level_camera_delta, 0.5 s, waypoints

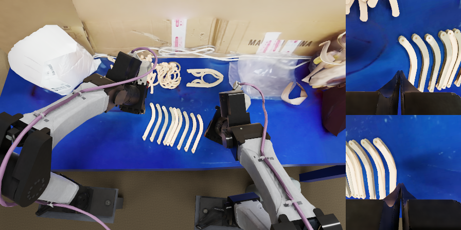R 121 769 211, -12 89 43, 90 28 -33, 0. L -90 772 287, 33 90 28, 93 -25 -28, 0. Camera 815, 1 94 33, 100 -1 0

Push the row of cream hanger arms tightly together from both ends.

R502524495496506500500 L502521486494506495500
